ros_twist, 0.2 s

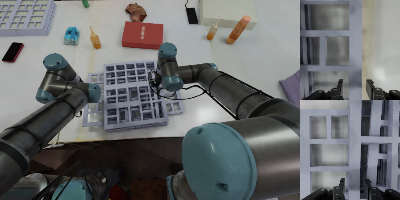R 506 -102 66, -2 0 -100, -8 100 1, 38. L 472 337 60, -3 -1 -100, -2 100 -1, 45. Camera 116 8 818, 38 -5 -92, -6 -100 3

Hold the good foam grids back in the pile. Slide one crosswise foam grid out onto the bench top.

right_twist: {linear: {x: 0.000, y: 0.000, z: 0.000}, angular: {x: 0.00, y: 0.04, z: 0.00}}
right_gripper: {position: 0.000}
left_twist: {linear: {x: 0.000, y: 0.000, z: 0.000}, angular: {x: 0.00, y: 0.00, z: 0.00}}
left_gripper: {position: 0.005}
